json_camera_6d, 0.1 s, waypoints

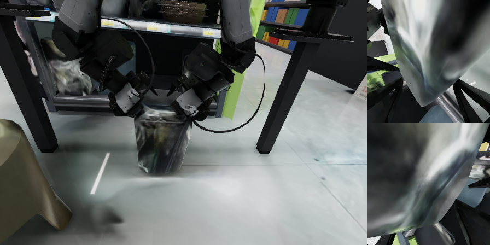R -12 -54 584, -65 38 66, -62 -76 -18, 98. L -126 -60 560, 53 45 72, -70 71 7, 96. Camera 385, 9 -84 -53
{"right": {"position": [-0.012, -0.054, 0.584], "rotation": [-0.436, 0.531, -0.727, -0.625, -0.760, -0.181], "gripper": 0.098}, "left": {"position": [-0.126, -0.060, 0.560], "rotation": [0.479, 0.539, -0.693, -0.699, 0.712, 0.071], "gripper": 0.096}}

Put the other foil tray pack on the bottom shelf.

{"right": {"position": [-0.024, -0.057, 0.568], "rotation": [-0.372, 0.487, -0.790, -0.624, -0.761, -0.175], "gripper": 0.098}, "left": {"position": [-0.129, -0.064, 0.557], "rotation": [0.445, 0.533, -0.720, -0.710, 0.700, 0.080], "gripper": 0.096}}
